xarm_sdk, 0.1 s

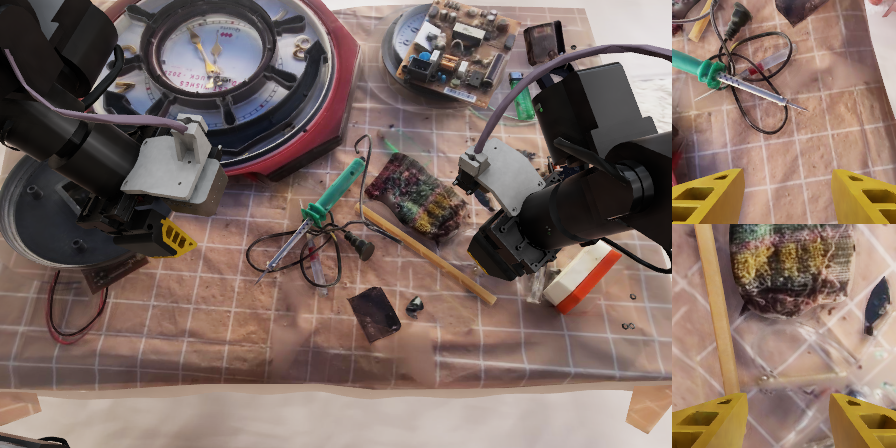R 282 -161 61, 22 23 -95, 73 -69 0, 41. L 255 162 135, -9 -52 -85, -98 18 0, 44. Camera 54 3 556, 43 4 -90, 5 -100 -2
right.set_servo_cartesian([282.3, -161.2, 61.3, -179.8, -18.6, 46.4])
right.set_gripper_position(368)
left.set_servo_cartesian([255.3, 162.2, 135.5, 179.9, -31.7, -100.2])
left.set_gripper_position(399)

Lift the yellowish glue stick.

right.set_servo_cartesian([265.1, -145.4, 61.2, -179.6, -21.1, 51.2])
right.set_gripper_position(375)
left.set_servo_cartesian([255.5, 162.1, 135.6, 179.9, -31.7, -100.2])
left.set_gripper_position(393)
